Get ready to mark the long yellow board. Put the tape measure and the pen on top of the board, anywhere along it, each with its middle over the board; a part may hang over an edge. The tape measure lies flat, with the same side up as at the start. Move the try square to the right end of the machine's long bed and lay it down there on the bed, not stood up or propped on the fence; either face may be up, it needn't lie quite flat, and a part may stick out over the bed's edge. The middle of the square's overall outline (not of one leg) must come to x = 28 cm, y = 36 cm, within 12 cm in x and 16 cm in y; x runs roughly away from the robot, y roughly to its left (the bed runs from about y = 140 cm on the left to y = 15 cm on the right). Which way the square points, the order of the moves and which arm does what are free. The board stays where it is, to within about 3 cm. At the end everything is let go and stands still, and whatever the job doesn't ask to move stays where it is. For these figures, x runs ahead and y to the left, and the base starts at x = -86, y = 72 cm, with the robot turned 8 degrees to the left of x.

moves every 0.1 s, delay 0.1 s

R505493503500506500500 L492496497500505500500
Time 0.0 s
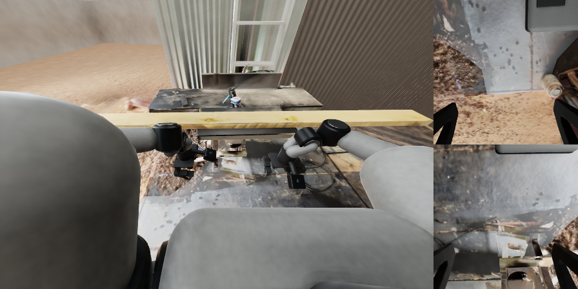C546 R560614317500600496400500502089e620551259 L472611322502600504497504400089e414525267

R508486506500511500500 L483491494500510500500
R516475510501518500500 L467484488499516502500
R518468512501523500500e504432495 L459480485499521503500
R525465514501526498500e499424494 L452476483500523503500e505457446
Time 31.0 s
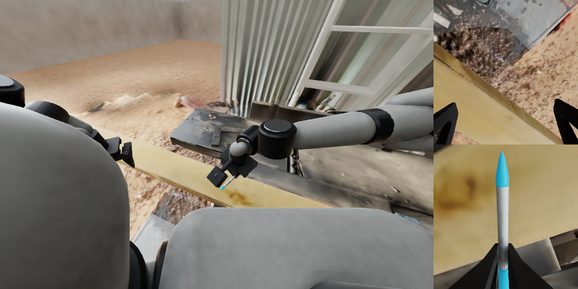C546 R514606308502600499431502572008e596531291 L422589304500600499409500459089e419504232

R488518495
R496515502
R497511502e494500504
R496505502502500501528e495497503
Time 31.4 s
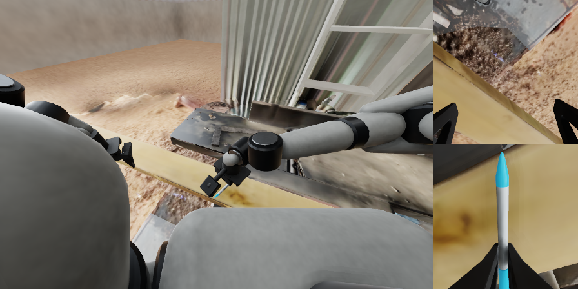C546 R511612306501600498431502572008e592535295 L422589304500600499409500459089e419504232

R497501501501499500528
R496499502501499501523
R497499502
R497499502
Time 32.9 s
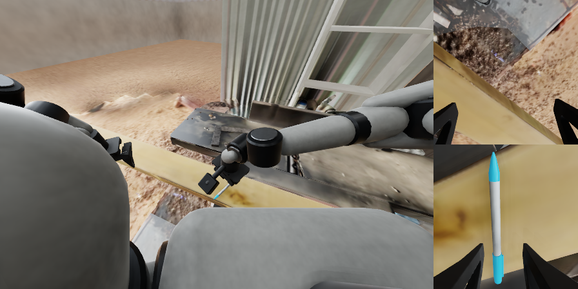C546 R509607307500600500429500571035e591532296 L422589304500600499409500459089e419504232

R495487557505489497508
R493499561506485496508e485495509
R491504562507483495510e481500513
R489501563507482496506
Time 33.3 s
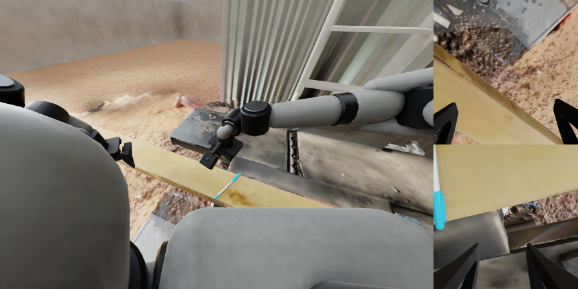C546 R507604330504600507418499557044e587529298 L422589304500600499409500459089e419504232

R488500564507482497509
R490504561507483496507
R488505560507483496509
R485503561507482497506
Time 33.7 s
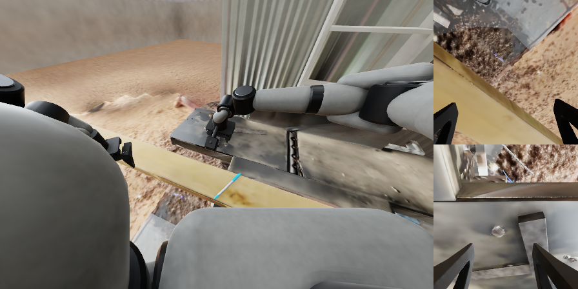C546 R504604357506598520406499534055e578531304 L422589304500600499409500459089e419504232

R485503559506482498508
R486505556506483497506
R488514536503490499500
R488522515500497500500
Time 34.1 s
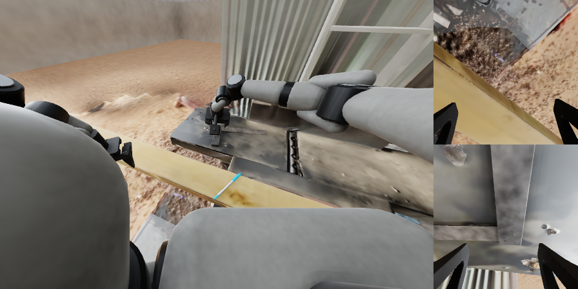C546 R500605382505595531401501512063e563536309 L422589304500600499409500459089e419504232

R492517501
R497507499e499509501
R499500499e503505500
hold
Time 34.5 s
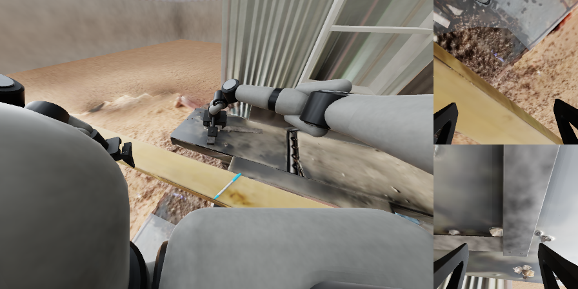C546 R497610384504595531400501510064e557539310 L422589304500600499409500459089e419504232

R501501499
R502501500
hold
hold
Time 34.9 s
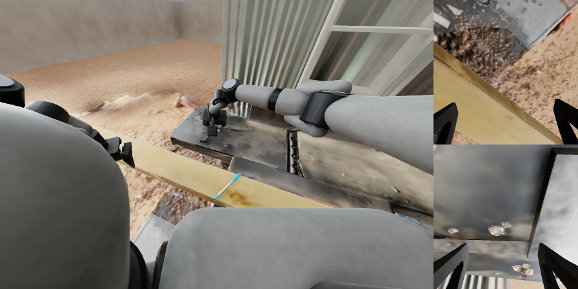C546 R497609384504595531400501510064e558540310 L422589304500600499409500459089e419504232

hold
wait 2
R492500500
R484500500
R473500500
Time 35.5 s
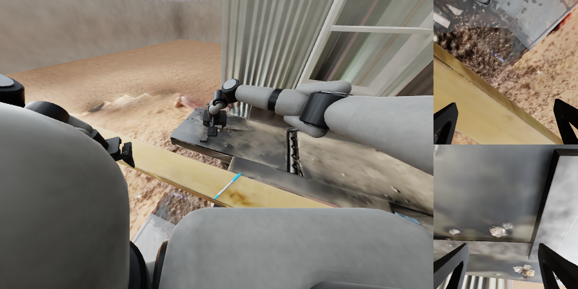C546 R497610384504595531401501510064e556540310 L422589304500600499409500459089e419504232

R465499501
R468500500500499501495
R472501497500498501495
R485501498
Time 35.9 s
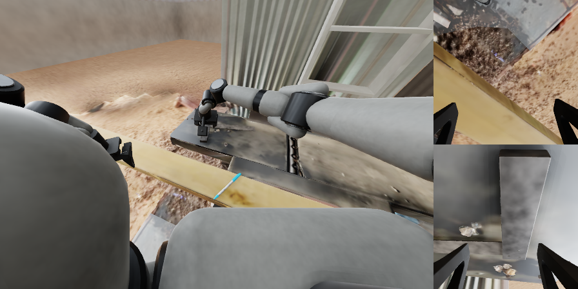C546 R486610385504595531400501510061e547540311 L422589304500600499409500459089e419504232

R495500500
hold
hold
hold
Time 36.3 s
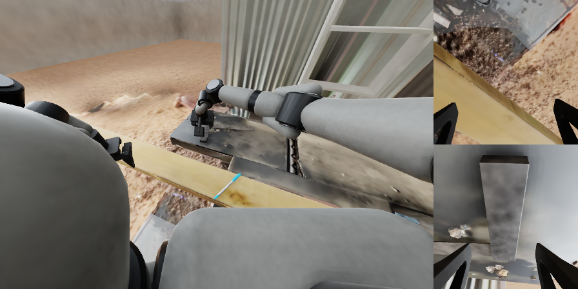C546 R483610384504595531400501509059e544541310 L422589304500600499409500459089e419504232

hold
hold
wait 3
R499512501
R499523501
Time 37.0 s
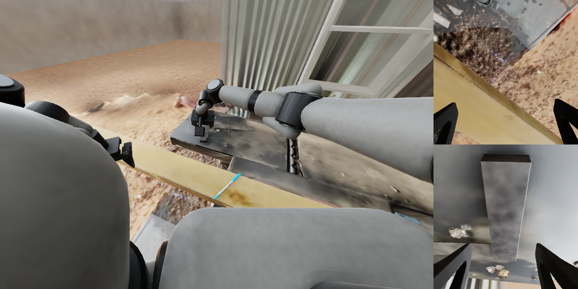C546 R483610385504595531400501509059e544541310 L422589304500600499409500459089e419504232

R498528498
R496525497
R496517498
R496512497
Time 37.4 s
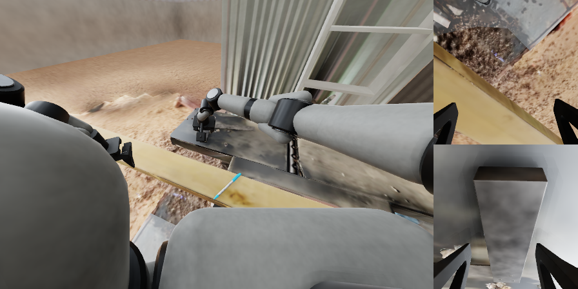C546 R484619386504595532400501509059e541544310 L422589304500600499409500459089e419504232

R497506498
R498502499
R498500499499501500460
R498501499499501500460
